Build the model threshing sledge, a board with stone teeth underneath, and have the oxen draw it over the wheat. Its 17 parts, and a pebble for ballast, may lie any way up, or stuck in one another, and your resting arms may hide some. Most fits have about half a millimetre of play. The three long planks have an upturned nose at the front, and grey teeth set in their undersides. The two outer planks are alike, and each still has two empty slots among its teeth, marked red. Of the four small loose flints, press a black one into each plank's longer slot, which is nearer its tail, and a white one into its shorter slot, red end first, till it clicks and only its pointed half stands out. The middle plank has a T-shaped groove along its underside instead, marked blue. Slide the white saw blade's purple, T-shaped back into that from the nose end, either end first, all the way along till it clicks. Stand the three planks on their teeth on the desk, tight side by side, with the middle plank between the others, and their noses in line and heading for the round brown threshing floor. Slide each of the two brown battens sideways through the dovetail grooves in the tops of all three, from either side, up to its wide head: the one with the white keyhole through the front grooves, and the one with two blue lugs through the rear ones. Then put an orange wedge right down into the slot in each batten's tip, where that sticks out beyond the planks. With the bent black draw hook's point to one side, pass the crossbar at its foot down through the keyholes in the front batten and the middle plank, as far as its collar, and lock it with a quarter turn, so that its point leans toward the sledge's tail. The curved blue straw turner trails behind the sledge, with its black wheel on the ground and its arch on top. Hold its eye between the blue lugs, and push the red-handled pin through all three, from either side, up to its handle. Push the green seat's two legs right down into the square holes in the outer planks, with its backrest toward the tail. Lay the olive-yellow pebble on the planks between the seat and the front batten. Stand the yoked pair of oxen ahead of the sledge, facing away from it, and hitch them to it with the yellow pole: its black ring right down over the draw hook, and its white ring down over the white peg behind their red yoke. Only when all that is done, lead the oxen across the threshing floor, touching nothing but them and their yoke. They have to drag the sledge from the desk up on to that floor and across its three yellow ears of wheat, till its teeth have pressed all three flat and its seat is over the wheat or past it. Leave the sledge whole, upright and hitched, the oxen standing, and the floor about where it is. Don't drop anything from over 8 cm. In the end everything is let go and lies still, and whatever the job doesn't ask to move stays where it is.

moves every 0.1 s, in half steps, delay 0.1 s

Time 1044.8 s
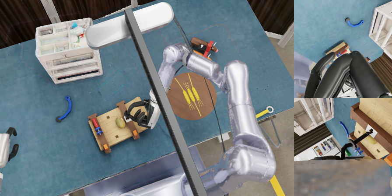C569 R484778342410539520522581445008e565709344 L391761313545578543493455589028e398686248

hold
R500506500
R498510499
R500512500
R502512501
R501510503501492498497
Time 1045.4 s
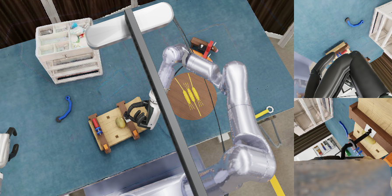C569 R484780341410538520522580445008e563710344 L391761313545578543493455589028e398686248

R503508503501484498497
R502506501501498498497
R501506498501514498497
R501504498500518500497
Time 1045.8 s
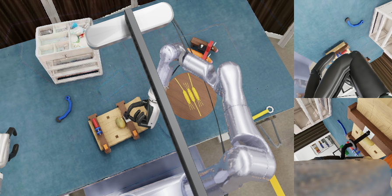C569 R483781341410539519523580445008e562710344 L391761313545578543493455589028e398686248

R500506500500518500497
R502508501500502500497
R504508500502486501497
R503506499501490498497
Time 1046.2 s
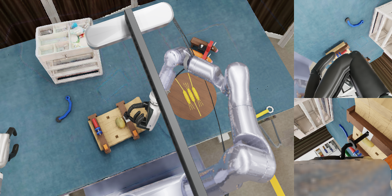C569 R484782341410538521522581445008e565711343 L391761313545578543493455589028e398686248

hold
hold
hold
hold
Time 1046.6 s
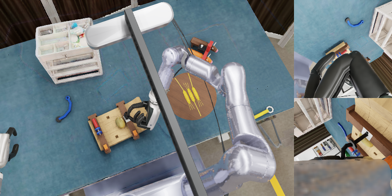C569 R484782341410539520523580445008e563711343 L391761313545578543493455589028e398686248

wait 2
R502510501
R502518501
R502520501
R499518502500498500497
R499512502
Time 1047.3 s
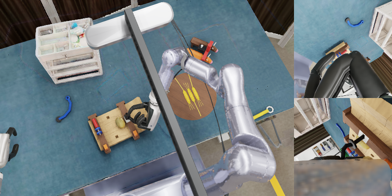C569 R484786341410539519523580445008e561713343 L391761313545578543493455589028e398686248

R500508500500494500497
R502508501500490500497
R500508500500508500497
R498508499500524500497
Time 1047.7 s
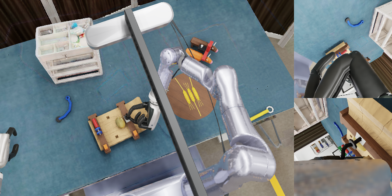C569 R483787341410540519524580445008e559714342 L391761313545578543493455589028e398686248

R501508503501510503497
R503510503502492501497
R501508503501494498497
R501504503
